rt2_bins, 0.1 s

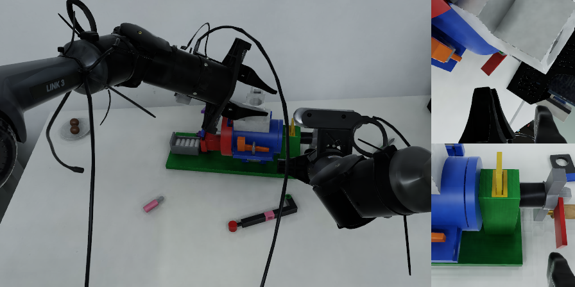R 385 -132 84, 75 -12 -65, -15 -99 1, 15. L 433 -36 182, 21 -80 -57, 50 -41 76, 28. Camera -12 20 547, 69 4 -72, 0 -100 -5

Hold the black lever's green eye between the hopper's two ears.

0 128 127 128 128 128 128 216 128 128 128 128 128 128 180
